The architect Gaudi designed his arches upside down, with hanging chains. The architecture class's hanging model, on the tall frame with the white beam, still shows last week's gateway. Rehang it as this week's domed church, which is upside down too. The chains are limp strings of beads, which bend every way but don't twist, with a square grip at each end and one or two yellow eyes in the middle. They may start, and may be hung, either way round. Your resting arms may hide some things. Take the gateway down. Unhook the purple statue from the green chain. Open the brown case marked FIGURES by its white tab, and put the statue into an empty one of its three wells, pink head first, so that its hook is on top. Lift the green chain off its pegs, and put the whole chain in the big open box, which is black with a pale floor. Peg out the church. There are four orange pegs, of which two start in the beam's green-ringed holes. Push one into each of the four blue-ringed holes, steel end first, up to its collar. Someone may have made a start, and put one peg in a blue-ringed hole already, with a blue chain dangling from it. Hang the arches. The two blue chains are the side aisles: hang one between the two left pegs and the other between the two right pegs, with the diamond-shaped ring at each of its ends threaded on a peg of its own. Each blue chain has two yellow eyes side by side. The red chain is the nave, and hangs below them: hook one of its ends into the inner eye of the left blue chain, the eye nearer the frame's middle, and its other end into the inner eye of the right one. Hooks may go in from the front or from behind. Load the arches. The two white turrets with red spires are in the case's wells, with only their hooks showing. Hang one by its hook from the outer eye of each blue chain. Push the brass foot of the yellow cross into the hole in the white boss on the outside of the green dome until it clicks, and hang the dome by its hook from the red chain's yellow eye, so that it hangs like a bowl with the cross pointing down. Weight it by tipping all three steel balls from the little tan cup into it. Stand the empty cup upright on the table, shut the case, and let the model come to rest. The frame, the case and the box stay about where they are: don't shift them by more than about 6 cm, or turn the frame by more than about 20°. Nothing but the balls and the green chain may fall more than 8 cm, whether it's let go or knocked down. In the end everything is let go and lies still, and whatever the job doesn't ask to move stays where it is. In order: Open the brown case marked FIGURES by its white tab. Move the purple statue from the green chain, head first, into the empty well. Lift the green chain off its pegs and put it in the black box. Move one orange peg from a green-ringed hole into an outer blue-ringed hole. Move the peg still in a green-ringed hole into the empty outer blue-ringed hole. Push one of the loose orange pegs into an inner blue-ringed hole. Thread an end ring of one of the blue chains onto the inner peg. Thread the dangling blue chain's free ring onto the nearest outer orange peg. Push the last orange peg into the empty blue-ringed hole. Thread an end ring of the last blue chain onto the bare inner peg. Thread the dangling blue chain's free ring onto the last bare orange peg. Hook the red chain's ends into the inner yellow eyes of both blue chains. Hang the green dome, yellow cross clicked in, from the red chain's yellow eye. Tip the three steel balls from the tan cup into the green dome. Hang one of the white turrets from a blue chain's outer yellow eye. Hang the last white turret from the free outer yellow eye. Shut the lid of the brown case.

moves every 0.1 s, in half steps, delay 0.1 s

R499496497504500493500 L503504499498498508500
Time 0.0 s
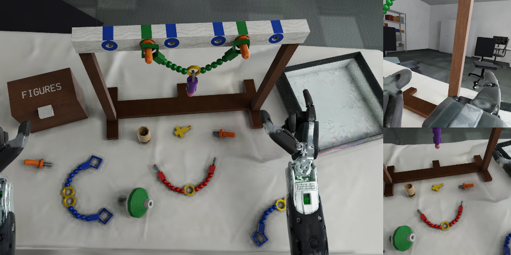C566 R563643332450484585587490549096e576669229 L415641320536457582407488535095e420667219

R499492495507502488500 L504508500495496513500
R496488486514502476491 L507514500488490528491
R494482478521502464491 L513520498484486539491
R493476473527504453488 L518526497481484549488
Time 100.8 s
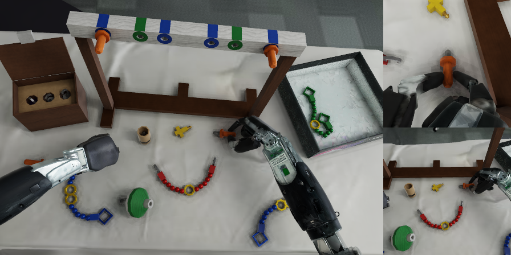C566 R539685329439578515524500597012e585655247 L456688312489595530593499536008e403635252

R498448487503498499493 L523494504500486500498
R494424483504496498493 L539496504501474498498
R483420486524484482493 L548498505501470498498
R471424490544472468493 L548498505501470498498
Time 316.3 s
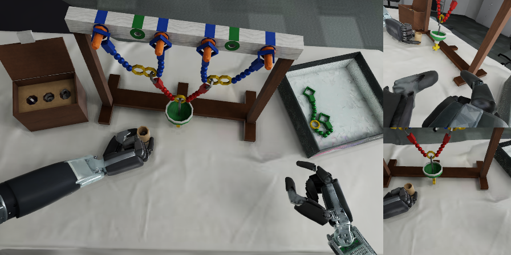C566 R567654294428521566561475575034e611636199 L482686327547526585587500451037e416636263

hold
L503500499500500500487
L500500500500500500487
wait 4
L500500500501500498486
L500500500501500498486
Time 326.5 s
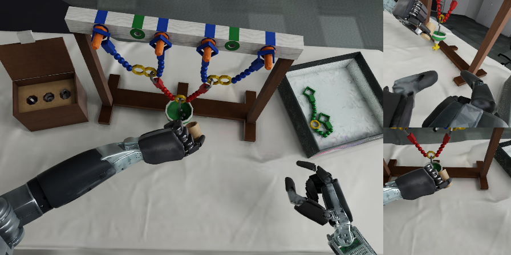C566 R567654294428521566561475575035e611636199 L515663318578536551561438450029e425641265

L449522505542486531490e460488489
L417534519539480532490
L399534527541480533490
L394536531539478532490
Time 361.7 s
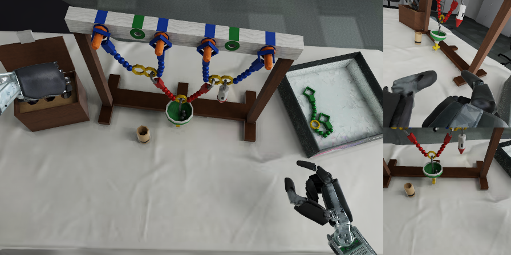C566 R567654294428521566561475575036e611636199 L433663347513589544595475521000e408614265

hold
L500490500
L500482500
L499474502
L499470502
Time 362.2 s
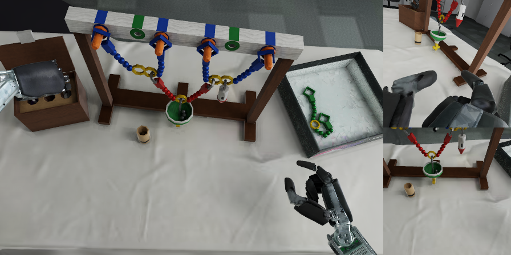C566 R567654294428521566561475575036e611636199 L433660347513589544595476521000e408613264

L500456500
L500444500
L501438494
L504440486
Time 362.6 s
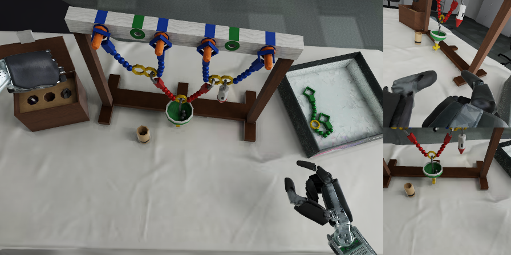C566 R567654294428521566561475575036e611636199 L433651347513589544595476522000e406609263

L506448478
L506458473
L505472480
L503482488
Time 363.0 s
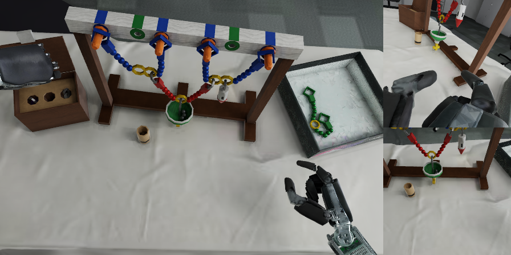C566 R567654294428521566561475575036e611636199 L435642342513589544595476522000e402605259

L502490497
L500496500
hold
hold
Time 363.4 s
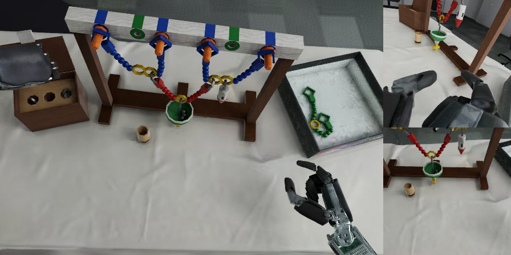C566 R567654294428521566561475575037e611636199 L435640341513589544595475521000e401604258

hold
L498508503500500500514
L497518505500500500506
L496542511
L492562514499498502506
L491576516497496501514
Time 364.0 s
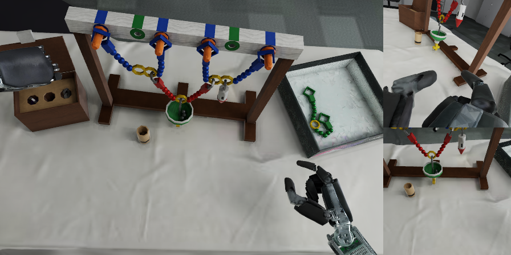C566 R567654294428521566561475575037e611636199 L434646343513588545595475521004e403606260

L490578517498496499509
L495570513499498502508
L498558511499500502506
L500544507
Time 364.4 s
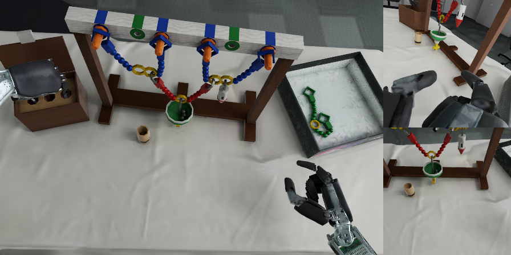C566 R567654294428521566561475575037e611636199 L432660346512589545594476523011e406613263

L500536504
L502526504
L502518504
L502510501
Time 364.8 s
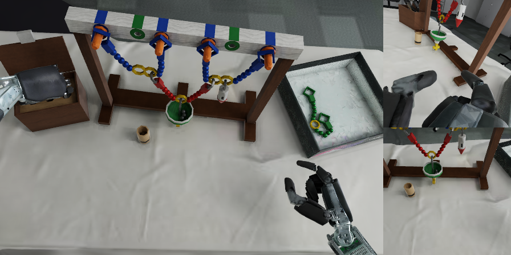C566 R567654294428521566561475575037e611636199 L433666347512589545594476523011e409616265

L500506500
hold
hold
hold
L501506498500500500494
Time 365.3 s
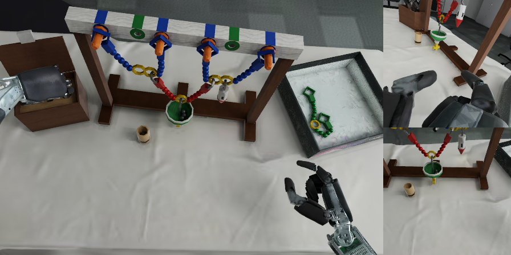C566 R567654294428521566561475575037e611636199 L433667348512589545594476523011e409616265

L501510498500500500494
L501508498
hold
hold
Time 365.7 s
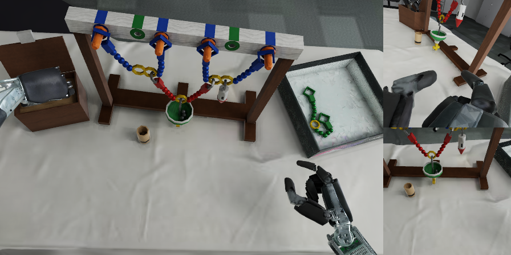C566 R567654294428521566561475575037e611636199 L433668347512589545594476523010e409617265

hold
hold
L500500500500500500493
L500500500500500500493
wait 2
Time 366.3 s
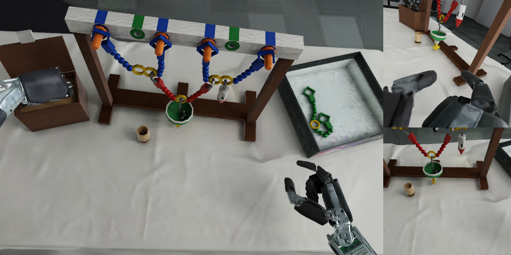C566 R567654294428521566561475575037e611636199 L433668347512589545594476523000e409617265

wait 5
L500500500500500500514
L500498500500500500509
L500496500500500500510
L500496500500500500509
L500498504500500500505
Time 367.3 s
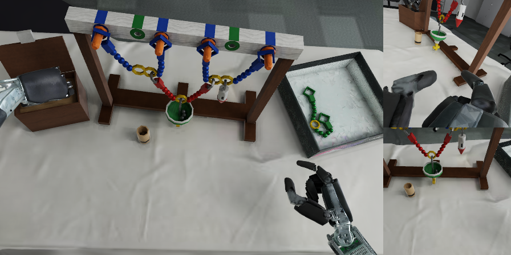C566 R567654294428521566561475575037e611636199 L433668347512589545594476523007e410617265

L499498506
L500502504500500500496
L501504503
hold
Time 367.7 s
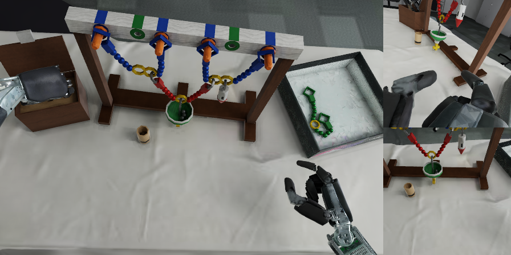C566 R567654294428521566561475575037e611636199 L433668348512589545594476524008e410617266

hold
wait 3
L501502498499500502495
L501502498499500502495
hold
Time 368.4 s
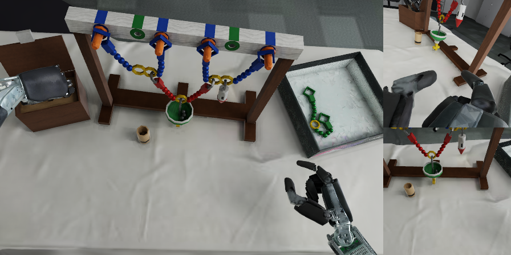C566 R567654294428521566561475575037e611636199 L433668348512589545594476524008e410617266

hold
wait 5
L499498497
L499496497
L499494497
